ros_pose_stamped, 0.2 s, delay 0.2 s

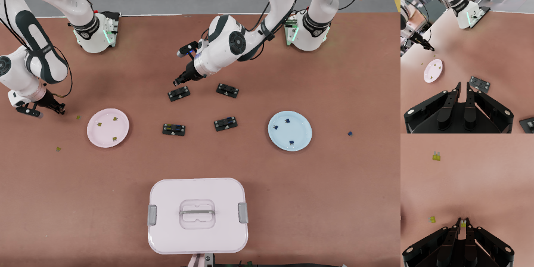R 384 -641 15, 0 0 -100, -25 -97 0, 16. L 316 -90 146, -11 -61 -79, -69 61 -37, 18. Camera 869 28 1034, -35 -3 -94, -1 100 -2
right_pose: {position: {x: 0.3837, y: -0.6407, z: 0.0150}, orientation: {x: 0.992, y: -0.124, z: 0.000, w: 0.002}}
right_gripper: {position: 0.0164}
left_pose: {position: {x: 0.3161, y: -0.0897, z: 0.1464}, orientation: {x: 0.340, y: -0.882, z: 0.278, w: 0.170}}
left_gripper: {position: 0.0184}

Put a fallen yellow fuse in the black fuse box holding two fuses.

right_pose: {position: {x: 0.3796, y: -0.5708, z: 0.0800}, orientation: {x: 0.982, y: -0.164, z: -0.077, w: -0.048}}
right_gripper: {position: 0.0000}
left_pose: {position: {x: 0.3161, y: -0.0898, z: 0.1465}, orientation: {x: 0.341, y: -0.882, z: 0.278, w: 0.171}}
left_gripper: {position: 0.0180}
